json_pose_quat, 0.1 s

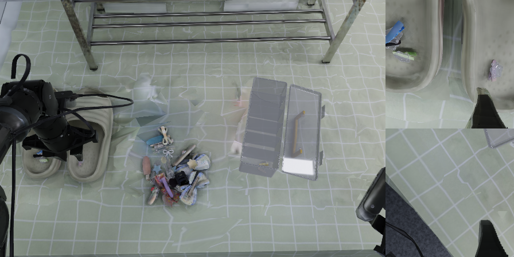R 153 -271 161, 39 12 -91, 78 -57 26, 31. L 297 309 71, -3 0 -100, 11 -99 0, 30. Camera 9 49 761, 45 0 -89, -1 -100 0
{"right": {"position": [0.153, -0.271, 0.161], "rotation": [0.040, 0.861, 0.463, 0.206], "gripper": 0.031}, "left": {"position": [0.297, 0.309, 0.071], "rotation": [0.001, 0.998, 0.054, -0.016], "gripper": 0.030}}

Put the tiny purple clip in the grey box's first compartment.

{"right": {"position": [0.153, -0.272, 0.161], "gripper": 0.030}, "left": {"position": [0.299, 0.307, 0.065], "rotation": [0.002, 0.998, 0.066, -0.016], "gripper": 0.024}}
